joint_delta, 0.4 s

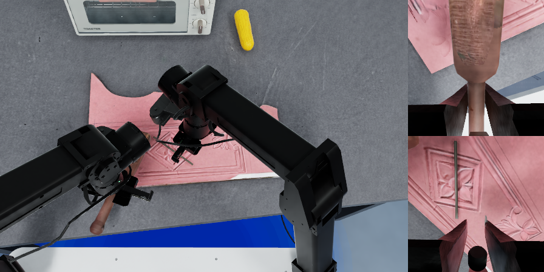R joints 39 117 98 -72 0 -16, 301 -64 69, -1 -2 -100, 82 -58 0, 23. L joints -46 90 66 -67 1 -26, 180 112 81, -2 -1 -100, -36 -93 1, 21. Camera -3 -4 850, 38 -9 -92, -3 -100 9

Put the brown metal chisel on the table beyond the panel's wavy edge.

R559579588492499569501 L569434439486493582479
